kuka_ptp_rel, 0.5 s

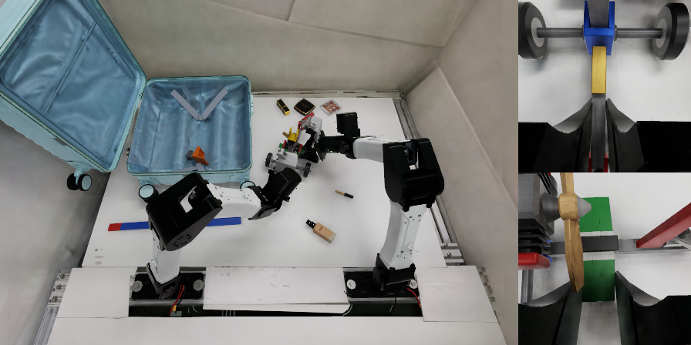R joints 9 120 71 2 -50 -39, 450 -118 32, 31 82 -48, 93 -36 0, 33. L joints -56 112 58 15 -30 -22, 325 -35 27, 79 -27 -55, -33 -94 -1, 14. Camera -115 39 850, 51 0 -86, -1 -100 -1

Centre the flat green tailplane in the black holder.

R: PTP_REL {A1 0.08, A2 -0.22, A3 0.12, A4 -0.58, A5 0.25, A6 -0.65}
R: GRIP(44.8)
L: GRIP(0.0)
